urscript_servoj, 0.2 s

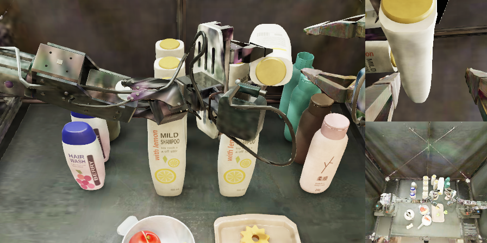R joints -2 -48 54 -79 38 3, 140 -186 317, 63 75 -20, 22 8 97, 52. L joints 3 13 8 114 30 -41, 135 -122 298, 51 -86 -11, 21 -1 98, 37. Camera -303 -12 577, 75 2 -66, 1 -100 -1
servoj([-0.0389, -0.8303, 0.9368, -1.3858, 0.6563, 0.0471]) # right
rq_move(0) # right
servoj([0.0481, 0.2271, 0.1320, 1.9840, 0.5194, -0.7171]) # left
rq_move(75) # left

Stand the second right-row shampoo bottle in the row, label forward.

servoj([-0.0433, -0.8344, 0.9349, -1.3818, 0.6498, 0.0409]) # right
servoj([0.0499, 0.2053, 0.1332, 1.9881, 0.5276, -0.7256]) # left
rq_move(255) # left
